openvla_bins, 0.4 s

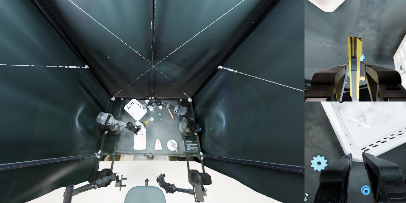R -79 101 1183, -48 54 69, -44 -83 34, 16. L -87 284 1145, 40 1 92, -70 -64 31, 20. Camera 1259, 2 -45 -89

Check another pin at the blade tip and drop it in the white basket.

163 125 135 135 113 86 66 128 128 128 128 128 128 0
